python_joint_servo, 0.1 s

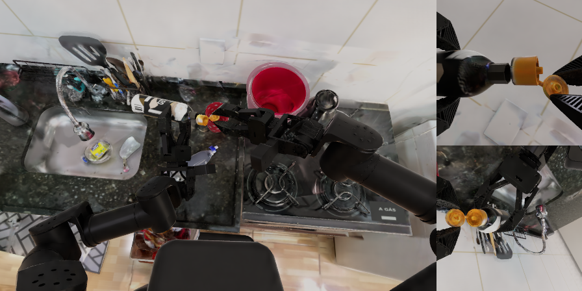R joints -83 -62 90 -122 -9 -1 20, 459 9 414, 34 83 -44, 49 25 84, 27. L joints -21 37 -64 -125 -9 57 62, 501 136 370, 95 11 28, 30 -51 -81, 59. Camera 153 8 1036, 34 -2 -94, 7 -100 4
right.servo_j([-1.449, -1.085, 1.576, -2.125, -0.153, -0.014, 0.356])
right.gripper.move(0.027)
left.servo_j([-0.365, 0.650, -1.108, -2.174, -0.155, 0.990, 1.081])
left.gripper.move(0.059)

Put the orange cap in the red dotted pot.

right.servo_j([-1.454, -1.103, 1.572, -2.136, -0.155, -0.014, 0.356])
right.gripper.move(0.000)
left.servo_j([-0.365, 0.649, -1.107, -2.171, -0.155, 0.990, 1.083])
left.gripper.move(0.018)
